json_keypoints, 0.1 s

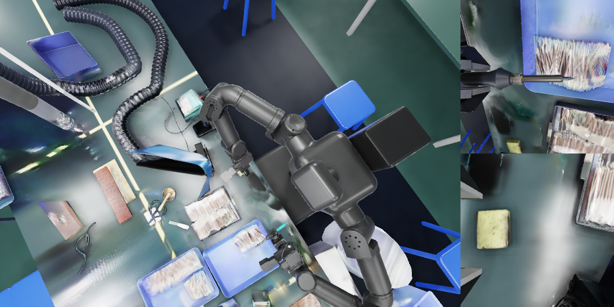R 197 -244 57, 3 0 -100, 17 -98 1, 83. L 238 131 150, -8 -46 -88, 10 -89 45, 21. Camera 341 -102 1505, -9 -16 -98, -85 52 0
{"right": {"points": [194.1, -244.0, 176.9, 188.4, -193.2, 56.6, 206.4, -295.1, 57.2]}, "left": {"points": [247.4, 186.3, 256.2, 240.3, 113.0, 159.3, 236.4, 149.3, 140.8]}}

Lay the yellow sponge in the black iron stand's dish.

{"right": {"points": [197.3, -240.4, 174.8, 189.8, -189.9, 54.5, 208.6, -291.6, 55.1]}, "left": {"points": [247.5, 186.4, 256.2, 239.4, 122.4, 154.5, 237.5, 140.2, 145.5]}}
